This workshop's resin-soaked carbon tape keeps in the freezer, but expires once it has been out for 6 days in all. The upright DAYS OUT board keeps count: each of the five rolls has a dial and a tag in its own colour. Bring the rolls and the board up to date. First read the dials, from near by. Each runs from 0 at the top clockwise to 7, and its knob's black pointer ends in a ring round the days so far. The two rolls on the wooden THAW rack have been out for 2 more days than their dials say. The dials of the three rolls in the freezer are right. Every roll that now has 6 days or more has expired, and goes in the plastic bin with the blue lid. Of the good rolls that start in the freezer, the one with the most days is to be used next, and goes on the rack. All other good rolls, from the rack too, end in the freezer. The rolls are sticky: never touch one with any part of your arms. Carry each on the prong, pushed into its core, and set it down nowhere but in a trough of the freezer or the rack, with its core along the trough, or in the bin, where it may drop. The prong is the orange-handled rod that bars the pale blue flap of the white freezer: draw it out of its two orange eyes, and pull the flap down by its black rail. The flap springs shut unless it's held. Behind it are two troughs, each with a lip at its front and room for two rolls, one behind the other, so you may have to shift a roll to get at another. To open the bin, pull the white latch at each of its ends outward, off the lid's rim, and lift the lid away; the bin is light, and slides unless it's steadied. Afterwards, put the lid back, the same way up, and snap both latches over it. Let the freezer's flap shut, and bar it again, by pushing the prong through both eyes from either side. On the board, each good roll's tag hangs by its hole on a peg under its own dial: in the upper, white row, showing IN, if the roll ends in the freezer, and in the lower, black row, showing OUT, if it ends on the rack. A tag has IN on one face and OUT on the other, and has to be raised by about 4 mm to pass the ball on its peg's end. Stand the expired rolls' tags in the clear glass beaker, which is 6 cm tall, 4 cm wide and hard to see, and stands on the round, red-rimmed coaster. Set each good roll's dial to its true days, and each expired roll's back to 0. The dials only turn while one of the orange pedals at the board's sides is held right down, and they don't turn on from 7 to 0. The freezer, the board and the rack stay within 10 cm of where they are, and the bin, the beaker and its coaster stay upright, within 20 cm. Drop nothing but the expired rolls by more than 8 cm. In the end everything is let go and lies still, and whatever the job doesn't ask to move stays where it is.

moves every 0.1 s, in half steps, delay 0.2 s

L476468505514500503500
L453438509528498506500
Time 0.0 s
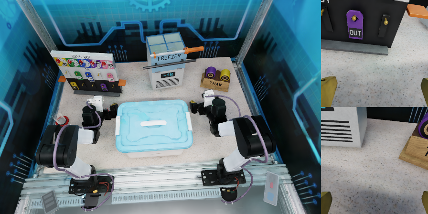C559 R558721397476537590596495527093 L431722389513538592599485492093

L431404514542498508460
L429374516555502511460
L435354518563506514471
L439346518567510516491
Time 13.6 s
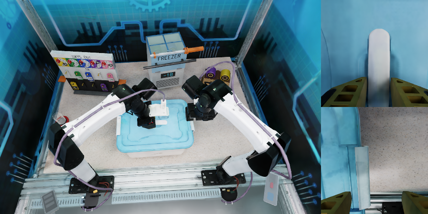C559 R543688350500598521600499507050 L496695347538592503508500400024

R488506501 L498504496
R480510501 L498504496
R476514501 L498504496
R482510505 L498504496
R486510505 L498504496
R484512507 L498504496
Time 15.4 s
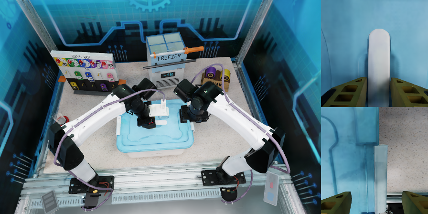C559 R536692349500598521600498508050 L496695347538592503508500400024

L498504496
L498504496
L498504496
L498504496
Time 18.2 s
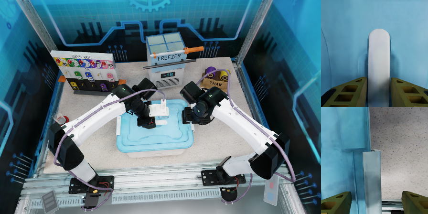C559 R540697351494597522600505506050 L496695347538592503508500400024

R532506494499494488500 L498504496
R524488493497494488500 L498504496
R523470491497494488500 L498504496
R511452491497496488500 L498504496
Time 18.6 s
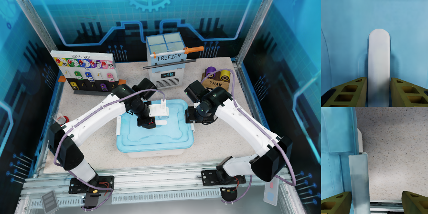C559 R542697351494597522600505506050 L496695347538592503508500400024

R496438494499496488500 L498504496
R498456496499496490500 L498504496
R507478490499498490500 L498504496
R517492489497500488500 L498504496
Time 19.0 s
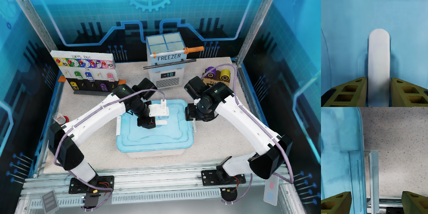C559 R540689352494597523600504508050 L496695347538592503508500400024

R514492493499500490500 L498504496
R512492495501500490500 L498504496
R510490497500500492500 L498504496
R508492498500500494500 L498504496
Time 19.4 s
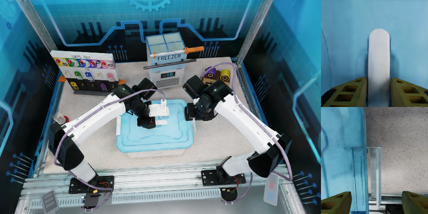C559 R541690350496598521600502508050 L496695347538592503508500400024

R506494500 L498504496
R504498500 L498504496
L498504496
L498504496
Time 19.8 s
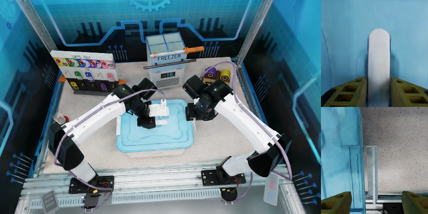C559 R543689350499598521600500508050 L496695347538592503508500400024

L498504496
L498504496
R490492499508490506500 L498502498498500502514
R482482497515478513500 L498498500498500502507
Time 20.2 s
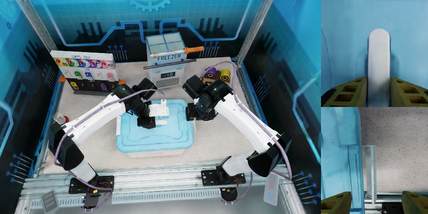C559 R543688350499598521600499508050 L496695347538592503508500400024

R472474494525468519500
R468468492531460526500
R462468494534456528500 L496486498
R456470499534452530500 L496476498
